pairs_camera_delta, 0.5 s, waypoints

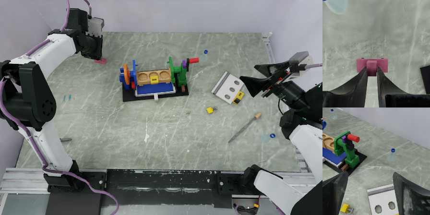R 296 -114 579, -62 -72 30, 78 -57 24, 68. L -277 -227 784, 5 -22 97, 98 21 -1, 14. Camera 720, 0 -39 -92

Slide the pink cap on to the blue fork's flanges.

R: position x=+0 y=+0 z=+0 rotation rx=+0.0 ry=+0.0 rz=+0.1 grip=+1 | L: position x=+18 y=+65 z=-63 rotation rx=-6.7 ry=+20.2 rz=+40.8 grip=-14
